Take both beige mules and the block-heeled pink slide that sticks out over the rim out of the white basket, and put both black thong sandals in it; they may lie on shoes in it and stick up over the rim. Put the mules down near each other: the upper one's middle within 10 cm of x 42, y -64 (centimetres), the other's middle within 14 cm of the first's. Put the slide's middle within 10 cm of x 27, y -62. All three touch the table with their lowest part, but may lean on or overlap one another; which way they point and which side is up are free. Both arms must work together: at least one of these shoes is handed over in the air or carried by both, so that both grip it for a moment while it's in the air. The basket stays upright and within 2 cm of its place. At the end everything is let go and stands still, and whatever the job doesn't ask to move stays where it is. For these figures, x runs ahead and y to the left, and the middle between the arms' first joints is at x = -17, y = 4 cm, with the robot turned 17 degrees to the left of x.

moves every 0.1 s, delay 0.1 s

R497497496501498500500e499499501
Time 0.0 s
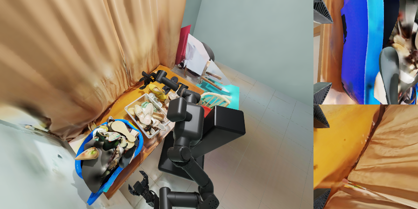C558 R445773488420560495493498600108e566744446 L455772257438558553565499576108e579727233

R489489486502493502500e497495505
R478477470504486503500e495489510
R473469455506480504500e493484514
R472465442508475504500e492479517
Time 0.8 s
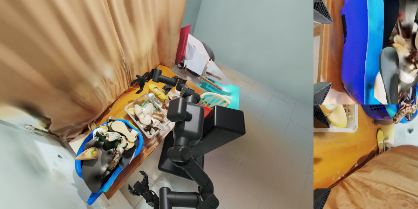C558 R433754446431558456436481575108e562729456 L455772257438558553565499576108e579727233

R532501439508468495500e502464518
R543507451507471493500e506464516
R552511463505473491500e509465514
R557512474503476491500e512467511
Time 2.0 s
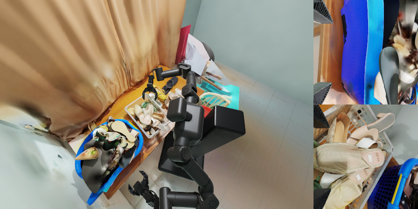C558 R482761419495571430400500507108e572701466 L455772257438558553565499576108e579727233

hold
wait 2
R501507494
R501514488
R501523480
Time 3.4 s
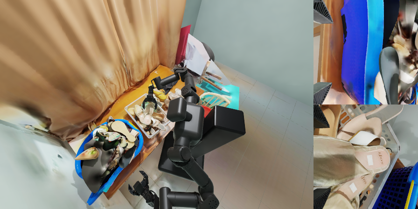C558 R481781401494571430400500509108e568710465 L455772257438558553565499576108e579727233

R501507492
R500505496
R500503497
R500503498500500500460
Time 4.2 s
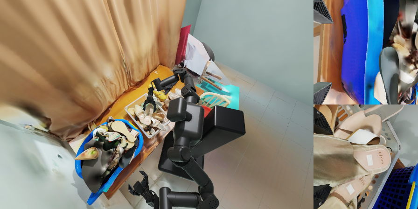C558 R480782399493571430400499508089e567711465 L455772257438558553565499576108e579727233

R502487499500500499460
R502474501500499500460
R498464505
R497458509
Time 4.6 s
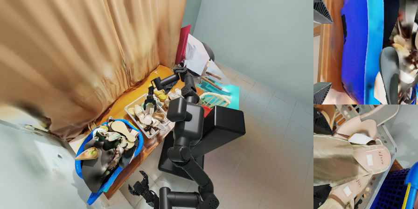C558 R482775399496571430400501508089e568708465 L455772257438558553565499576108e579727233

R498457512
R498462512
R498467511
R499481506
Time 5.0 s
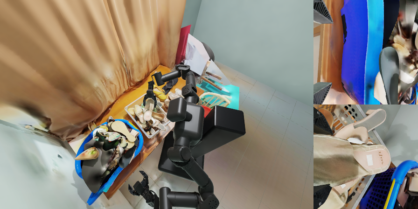C558 R482760403495571430400501508089e571702466 L455772257438558553565499576108e579727233

R498492503
R499497500
R499497500
R499497500
R499497500
R499498500
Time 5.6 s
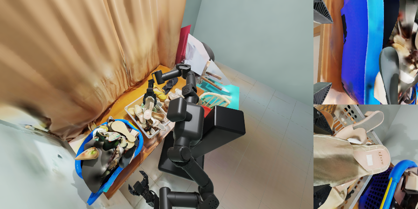C558 R482759404495571430400500508089e572701467 L455772257438558553565499576108e579727233

hold
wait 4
R502498510500507500490 L505488505504501499500
R503497519500514500490 L511476511507502498500
R505497531501520499490 L516464514509503497490
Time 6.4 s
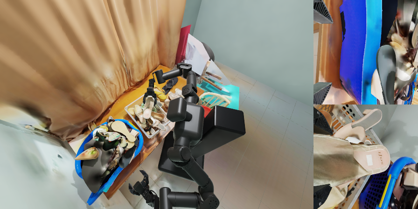C558 R482757407487571431402499518089e577696466 L457767260440556558566493575108e579726233

R507497535501523499490 L519458516511504496490
R509497541502526499490 L520454517512504496485
R511498541502527498490 L521452518513503496489
R511498542501527498490 L520454520512504497488
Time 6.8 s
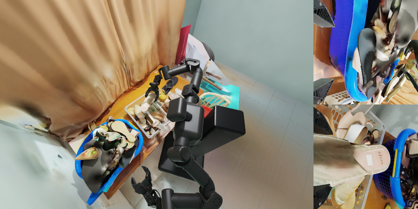C558 R483754423463571441415499553089e591683463 L466749269448546571569474567094e581724233

R510497541501527498490 L519457522510506498492
R510497543501527498490 L518466530507510500492
R510497543501527499490 L517474536505513502495
R510503547501527499490 L517484546502517504495
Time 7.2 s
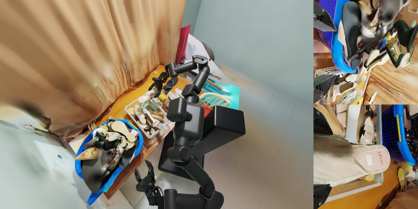C558 R486752440444572460443500582089e601672457 L474734281459537583577465554085e579723231

R511507550501527499490 L516491551499520506500
R512512554501527499490 L517495556499522507500
R513514556501527499490 L517496556499522507500
R513515558500528500490 L518496557499522507500e460496477
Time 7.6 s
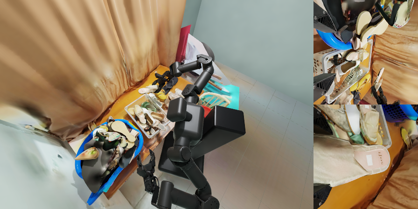C558 R490756462433573486479500598089e607669454 L480732303481536592592474529082e568723225

R512515558500528500490 L517496556499522507500e450492475
R512516559500527499490 L518496556499522506500
R512515558500527500490 L518496556499522507500
R512516557500527500490 L518497555498522507494
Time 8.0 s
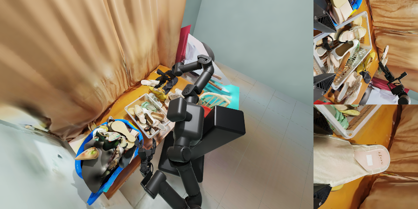C558 R494762486433573513520500598089e607670454 L486730326506537593599485500082e544717216

R512517555500527500490 L518498554498521506494
R513520553500527500490 L510503548495514505495
R515523551500527499490 L504510542492508504500
R517527549500527499490 L496517535488500504500
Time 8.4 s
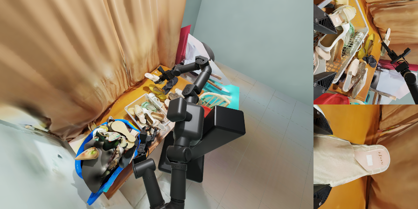C558 R500769508444574539557500582089e603676458 L489730347521543588598492481077e511698216

R517529547500526500490 L490523530485493503500
R520532545500526499490 L486526527484489503500
R521533545500527499490 L484527525484487503500
R520533544499527499490 L484527524483487503500
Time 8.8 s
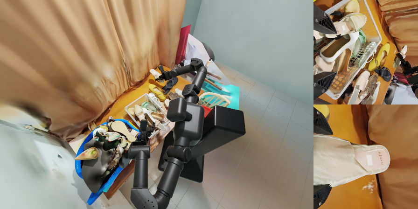C558 R507781528463574557585501553089e594685462 L483740359505563578600493499077e488673231

R520533544499527499490 L483527525483487503500
R519532545500526499490 L483526527484487503500
R520532544501525499490 L483526527484487503500
R518532537501521499490 L484525526485487503500
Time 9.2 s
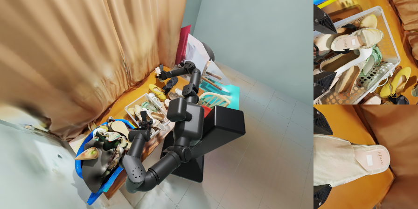C558 R514793546487574566598501517089e582697466 L474751369487580559598499522077e475658259

R515533531500516498490 L484523526486487503500
R511532523500510498490 L487520522488489502500
R509531517501505499490 L489516519490492502500
R508528510 L494508510495496501500
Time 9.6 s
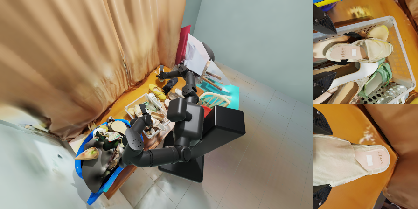C558 R517806556498574567600501502089e570708465 L468760377476588540592508538077e471654281

R507524506 L499502504
R505517503 Le495508498
R505512501 Le495509497
R505507501
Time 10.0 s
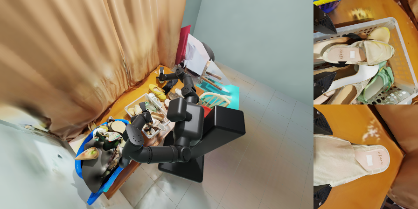C558 R518813557498574567600501501089e566714464 L468760378476589539592508538077e470655286

R504503501
R503501501
R503501501
R503501501
R504501501
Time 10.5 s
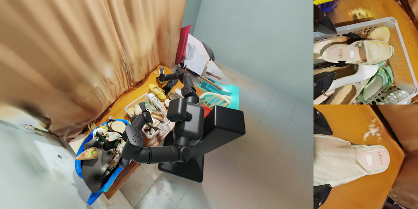C558 R518813557499574567600501501089e565715463 L468760378476589539592508538077e470655286

R503501501
hold
hold
hold
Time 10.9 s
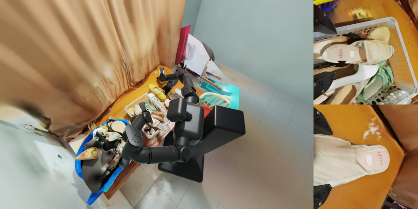C558 R519813557499574567600500501089e565715463 L468760378476589539592508538077e470656285

hold
R500499499500500500520
R500499499500500500520
R500499499500500500516
R500500499499500500508
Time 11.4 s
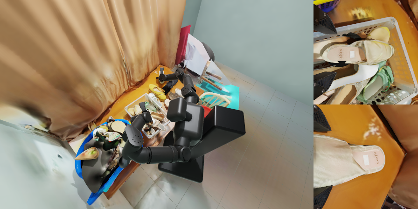C558 R519813557499574567600500501106e566714464 L468760378476589539592508538077e470656285

R500491495
R500482492
R498471490
R497466486
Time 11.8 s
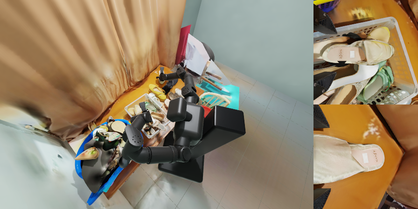C558 R520807554500575566600499501108e571709465 L468760378476589539592508538077e470656285

R500465481499502501500
R503468476497505502500
R508474467494510503500
R514478462492514503500
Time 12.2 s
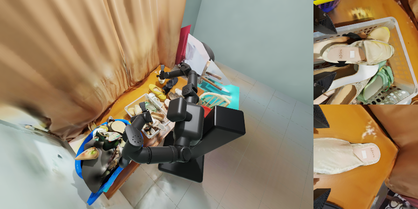C558 R523795545505577563600500491108e580699466 L468760378476589539592508538077e470656285

R517483455489517504500
R520486451488520505500
R521487452489520505500
R520487453489519504500
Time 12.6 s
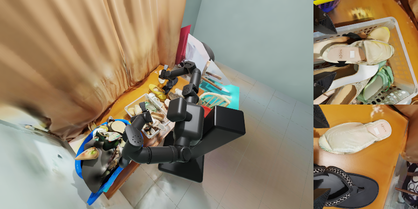C558 R533790525517587546593502463108e587692465 L468760378476589539592508538077e470656285

R516488461490515503500
R512490468492512503500
R506494483496507502500
R500497495
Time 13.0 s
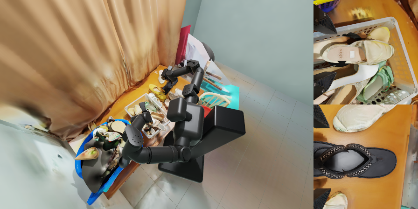C558 R539787513521592533585500447108e591688464 L468760378476589539592508538077e470656286

R499499499
R499499499
R499499499
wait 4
R502509503 L498508504
R505518506 L496516508
R510529508 L496526511
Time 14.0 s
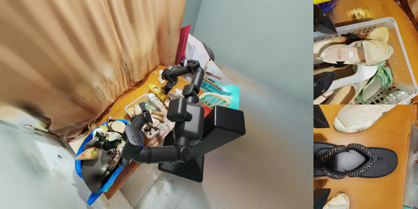C558 R539789514520592533585501447108e591688464 L467763380475588540592508538077e469658288

R512535510 L495531513
R513537511 L495533514e489532518
R513537511 L495533513e489535515
R512535510 L497531513
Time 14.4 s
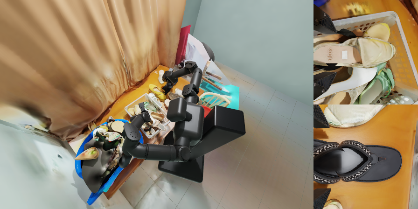C558 R542803519520592533585501447108e587693465 L464775386475588540592509538077e465667294

R512532509 L497527511
R510526508 L496522508
R509522507 L497518506e495526504
R506515505 L498512505e495525499
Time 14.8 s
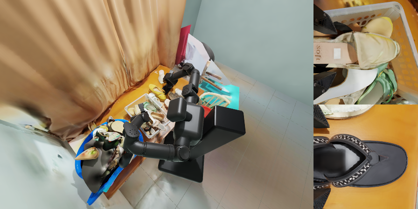C558 R545813522520592533584501446108e584697466 L462784389475588539592509538077e464675298

R505511502 L501508504
R503506501 L501504502
R503504500 L500502501
R503503501500500499460 L500501501500500500460e498511497
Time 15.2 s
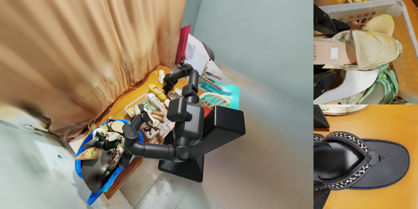C558 R545815523520592533584500446108e582699466 L461786390476589539592508539077e462681298

R503504500500500499460 L501502501500500500460e497514496
R502504500500500499460 L502502501500499500460
R501502500501500500460 L502502500500500500460
R504499503501500500460 L501494500500500499460
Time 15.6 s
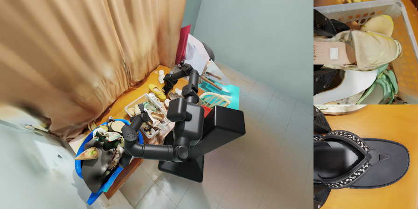C558 R546815523521592533584500446094e582699466 L461786391475588539592509539066e462683297

R507497506500500500460 L501486500500500499460
R510489509 L500475499
R512481513 L499467500e500488490
R509470512 L497460500e501486488
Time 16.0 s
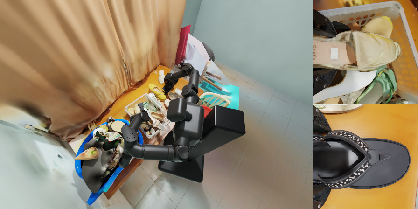C558 R549812525521592532584499446094e585696465 L462779389476589538592508539065e462679294

R504463509 L498457499
R502458508 L496454498
R502456507 L495454496
R500462506 L495461497
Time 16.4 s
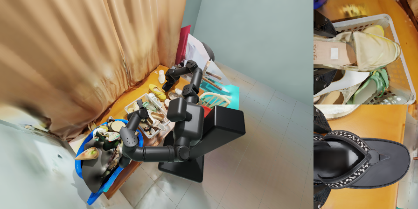C558 R551796527522592531584499446094e590689464 L461762387477589539592508539064e463672290

R500469506 L496467498
R499483504 L498481499
R499493503 L499491501
R500498502 L500498500
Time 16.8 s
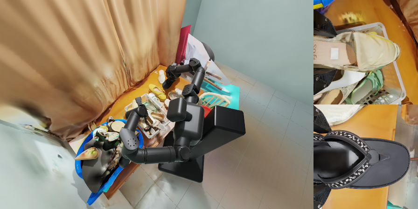C558 R551789528521592532584500446094e594686463 L460754387476589539592508539064e465666287

R500498502
R500498502 L500498501
R500498502 L500498501
R500499502 L500498501
R501499502
hold
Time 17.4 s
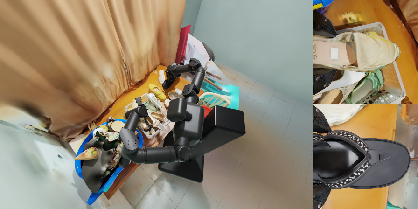C558 R551789528521592532584500446094e594685463 L460754387476589539592508539064e465666286

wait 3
R491492492500495500490 L498494496501499500490
R483484484500490500490 L496488492502498500490
R472477475500486500490 L492482489503497500490
R468472471500484500490 L492479487503496499490
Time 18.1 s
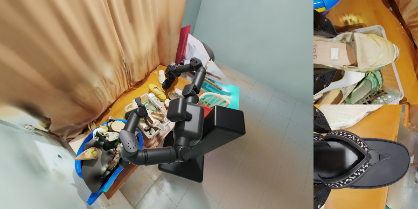C558 R545783523518592535590499456094e596682462 L459750384475588541591507541064e466665282

R464469468499481501490 L491476485504496499490
R464467468500481501490 L491475484504496499490
R464469465500481501490 L491475484504496499490
R463472462500479501490e507499497 L491475484505497499490
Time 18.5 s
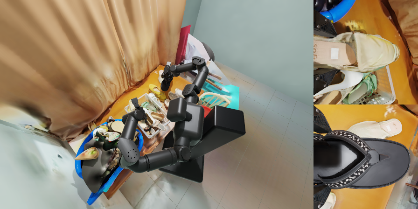C558 R531770510507592538598500482094e600679460 L456740378474586544588503547064e468663272

R464478458500478500490e505501498 L490476484505497500490
R463482454499478501490 L489477484504496500490
R464487449499476500490 L489479485503496500490
R464489447500475500490 L487481486503496501490
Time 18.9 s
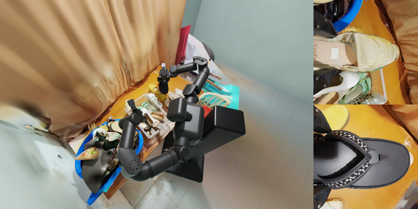C558 R517762492495592539599499514094e600678460 L452731371472583547586500551064e471661262

R464492444500475501490 L486482486503497502490
R465492445500475501490 L485483485503497502490
R465491445499475500490 L485483486503497502490
R464491445499475500490 L486484487503497502490
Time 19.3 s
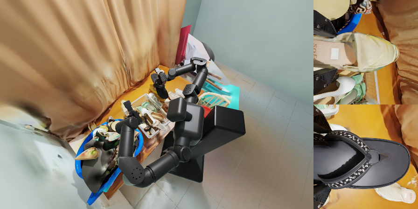C558 R504759470482592534588499548094e596681462 L446724365467581549583500555064e474661255

R464491445500476501490 L488486489502497502490
R466492444500476501490 L490489491502498501490
R468495445499477500490 L494493495
R470497446499478500490 L497497498
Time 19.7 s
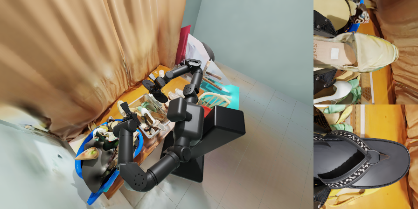C558 R491756449472592527567499574094e585688465 L443720362465579550582500558063e476661251

R474501448499481501490
R477505450500483501490
R480507449500483500490
R482509447499483499490
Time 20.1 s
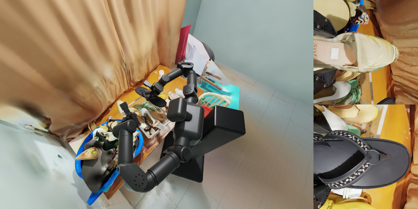C558 R481757429465592519546499589094e569698466 L443720362465579550582500558063e476661251

R482509449499483500490
R481509450499483500490
R485513456499486499490
R487516461499488499490
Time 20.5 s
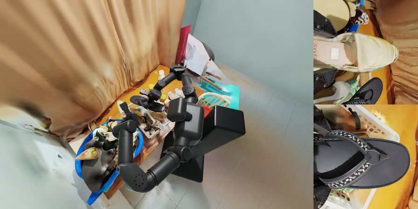C558 R474761410462592510526500597094e555706464 L442720362465579550582500558063e476661251

R492523473500492499490
R496528482500495500490e488501496
R501532490499497499490e496498499
R503531497
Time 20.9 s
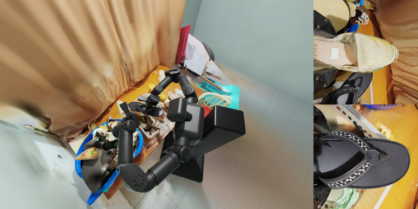C558 R471771402461592507518500598094e548710462 L442720362465579550582500558063e476661251

R502528499
R504526497
R504518496
R504513496e498498500
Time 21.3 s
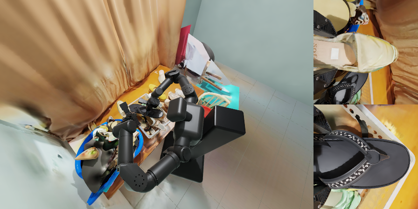C558 R471780403461592507518500598094e549711461 L442720362465579550582500558063e476661251

R502508496e497496500
R502503498
R502502498
R502502498
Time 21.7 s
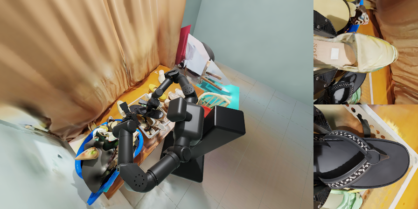C558 R471781402461592507518500598094e548711461 L442720362465579550582500558063e476661251

R502502498
R502502498
R502501498
R502501499
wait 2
R501500499500500500515
R501499499500500500515
R501499499500500500513
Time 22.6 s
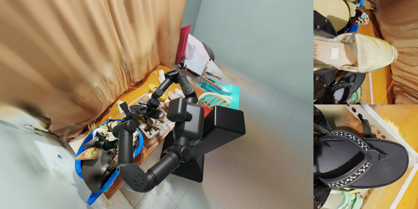C558 R472781402461592507517500598101e548711461 L442720362465579550582500558063e476661251

R500499500500500500507
R502494500
R504488500
R506480500
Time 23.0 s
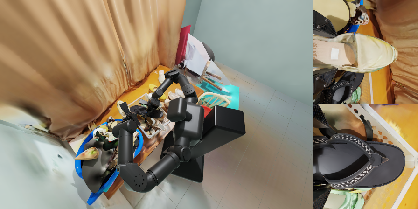C558 R473780402462592506517500598108e549709462 L442720362465579550582500558063e476661251

R507477499
R506474500500498501500e504481505
R507472502500497502500e507478506
R506468508501492504500
